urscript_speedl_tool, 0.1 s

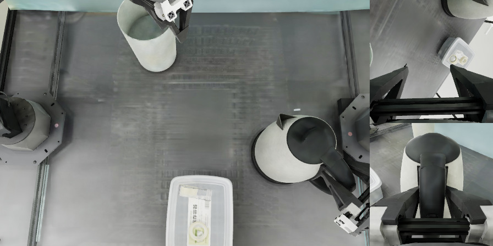R 270 604 47, -66 27 71, 73 -1 68, 30. L -46 477 292, 31 88 -36, 54 -47 -70, 64. Camera 804, -5 97 24, 100 5 0

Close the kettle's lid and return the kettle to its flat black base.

speedl(in_tool([0.000, 0.000, 0.000, 0.00, 0.00, 0.00]), a=5) # right
rq_move(255) # right
speedl(in_tool([0.000, 0.000, 0.000, 0.00, 0.00, 0.00]), a=5) # left
rq_move(0) # left
